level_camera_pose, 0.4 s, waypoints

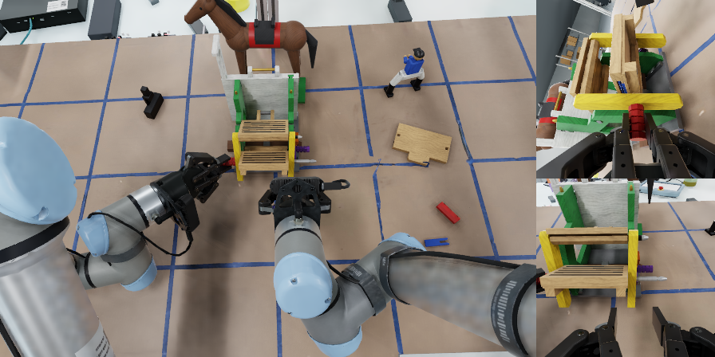R 16 678 279, -2 66 75, 100 1 1, 43. L -136 701 351, 72 30 62, -1 90 -43, 20. Camera 791, -5 91 40, 100 5 0
R504670320498566575600501501043 L466675338572530562499590457020

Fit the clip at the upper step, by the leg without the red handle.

R531672320514579560593510464043 L466675338572530562499590457000
